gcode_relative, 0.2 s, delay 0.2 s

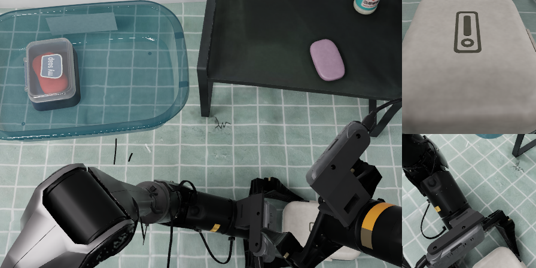R 163 -118 241, 42 47 -77, 74 -68 -1, 99. L 176 -151 13, -13 -90 -42, -99 14 0, 99. Camera -5 9 890, 38 -1 -93, -4 -100 0

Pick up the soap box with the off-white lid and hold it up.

T1 G91 G1 X0.0 Y0.0 Z0.0 A0.0 B0.0 C0.0 S99.8
T2 G91 G1 X0.0 Y0.0 Z0.0 A0.0 B0.0 C0.0 S44.4
